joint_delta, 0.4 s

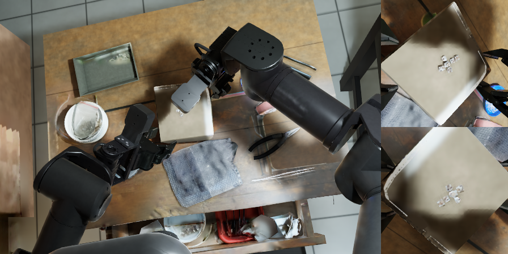R joints -43 -24 61 -71 32 -4 69, 497 -65 50, 6 26 -96, 76 62 21, 50. L joints -2 24 -30 -120 15 75 -14, 379 63 45, 36 -43 -83, -70 -71 7, 53. Camera 162 -133 991, 24 13 -96, -14 -98 -16

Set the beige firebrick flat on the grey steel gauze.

R581415502307504525519493 L658459516366479512600490
